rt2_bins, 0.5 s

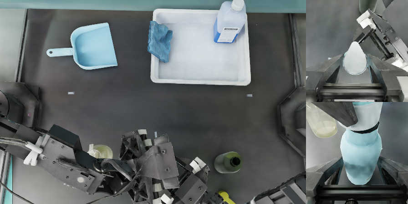R -135 -14 70, 61 68 -41, 75 -67 0, 53. L -133 -10 166, 15 -58 -80, -97 -24 -2, 37. Camera -160 5 803, 26 1 -97, 2 -100 -1

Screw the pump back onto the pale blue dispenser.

0 127 128 128 128 128 129 101 133 129 124 123 132 132 162
